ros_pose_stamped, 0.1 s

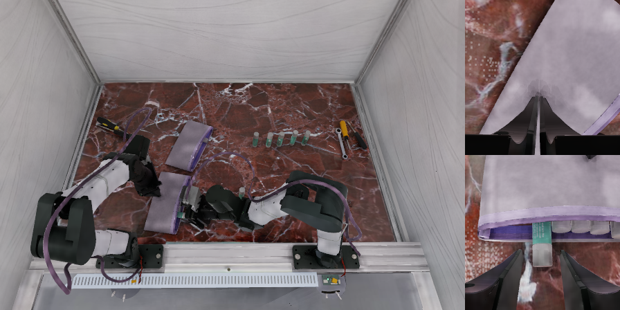R 129 134 37, 16 89 -42, 98 -17 0, 34. L 206 243 37, 22 -12 -97, 36 -91 19, 0. Camera -174 -3 941, 50 -1 -86, 0 -100 1
right_pose: {position: {x: 0.1295, y: 0.1344, z: 0.0367}, orientation: {x: -0.647, y: -0.541, z: -0.411, w: 0.346}}
right_gripper: {position: 0.0340}
left_pose: {position: {x: 0.2064, y: 0.2425, z: 0.0372}, orientation: {x: 0.973, y: 0.193, z: 0.097, w: 0.079}}
left_gripper: {position: 0.0000}

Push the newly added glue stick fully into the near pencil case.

right_pose: {position: {x: 0.1298, y: 0.1146, z: 0.0450}, orientation: {x: -0.647, y: -0.526, z: -0.420, w: 0.357}}
right_gripper: {position: 0.0339}
left_pose: {position: {x: 0.1953, y: 0.2449, z: 0.0234}, orientation: {x: 0.975, y: 0.196, z: 0.076, w: 0.072}}
